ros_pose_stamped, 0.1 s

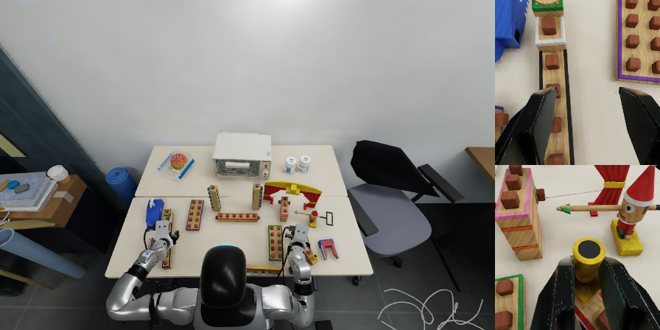R 295 -280 84, 88 -24 -41, -26 -97 1, 16. L 291 271 76, 73 0 -69, 4 -100 4, 48. Camera -111 -44 1030, 63 -2 -78, -2 -100 1
right_pose: {position: {x: 0.2946, y: -0.2802, z: 0.0836}, orientation: {x: 0.832, y: -0.106, z: 0.539, w: 0.076}}
right_gripper: {position: 0.0162}
left_pose: {position: {x: 0.2910, y: 0.2706, z: 0.0758}, orientation: {x: 0.918, y: 0.028, z: 0.396, w: 0.012}}
left_gripper: {position: 0.0475}

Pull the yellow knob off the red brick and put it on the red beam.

right_pose: {position: {x: 0.2935, y: -0.2791, z: 0.0776}, orientation: {x: 0.835, y: -0.104, z: 0.535, w: 0.076}}
right_gripper: {position: 0.0010}
left_pose: {position: {x: 0.2831, y: 0.2955, z: 0.0700}, orientation: {x: 0.920, y: 0.052, z: 0.388, w: -0.024}}
left_gripper: {position: 0.0485}
